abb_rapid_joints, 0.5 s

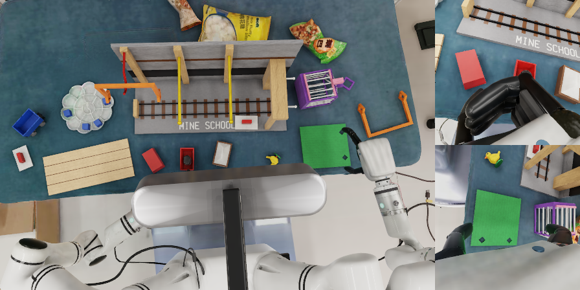R joints 3 -63 -2 -95 -93 86 -11, 292 -376 149, 34 39 -85, 91 8 40, 105, tips -2 71 141, -9 166 143, -18 70 92, -34 75 80, -51 77 69. L joints -24 -95 7 -76 123 70 76, 276 126 66, 68 -7 -73, 8 -98 17, 73, tips 1 83 133, 16 147 147, 20 69 88, 37 74 78, 53 78 69. Camera 193 3 1127, 15 -1 -99, -10 -100 0
T_ROB_R: MoveAbsJ [2.7,-63.4,-2.3,-95.4,-93.2,85.9,-10.6], vmax, fine, tool0;
T_ROB_R: g_MoveTo 105.0;
T_ROB_R: Set_thumb [-2.1,70.9,140.7];
T_ROB_R: Set_index [-9.3,166.2,143.4];
T_ROB_R: Set_middle [-17.9,69.6,92.3];
T_ROB_R: Set_ring [-34.3,74.5,80.4];
T_ROB_R: Set_little [-50.5,76.9,69.1];
T_ROB_L: MoveAbsJ [-23.7,-95.3,6.9,-75.9,122.7,70.3,76.2], vmax, fine, tool0;
T_ROB_L: g_MoveTo 73.3;
T_ROB_L: Set_thumb [1.3,83.0,133.0];
T_ROB_L: Set_index [15.7,146.6,146.9];
T_ROB_L: Set_middle [20.5,68.8,87.6];
T_ROB_L: Set_ring [37.1,73.8,77.8];
T_ROB_L: Set_little [53.2,77.6,69.3];

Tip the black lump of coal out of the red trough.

T_ROB_L: MoveAbsJ [-30.0,-99.5,6.0,-71.0,124.9,63.0,83.0], vmax, fine, tool0;
T_ROB_L: g_MoveTo 68.9;
